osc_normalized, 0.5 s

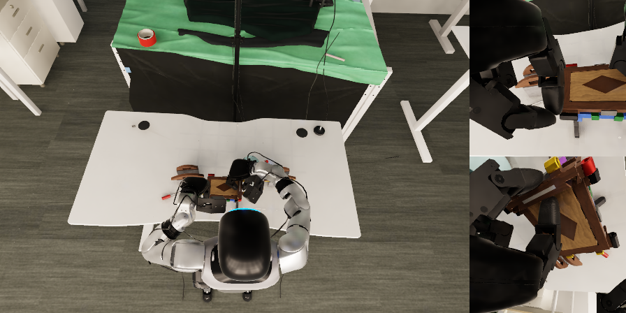R 297 -5 135, -13 1 -99, 6 100 0, 17, tips 3 66 131, 4 89 122, -44 44 62. L 228 123 175, -12 -4 -99, -93 35 10, 0, tips 19 -79 125, 19 -80 127, -33 -36 59. Camera -133 37 1129, 50 -3 -87, -1 -100 2

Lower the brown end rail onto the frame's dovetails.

[-0.001, -0.002, -0.002, 0.000, 0.000, 0.000, 1.00, 0.000, 0.000, 0.000, 0.000, 0.000, 0.000, 0.000, 0.000, 0.000, 0.000, 0.000, 0.000, 0.000, 0.000, 0.000, 1.00, 0.000, 0.000, 0.000, 0.000, 0.000, 0.000, 0.000, 0.000, 0.000]
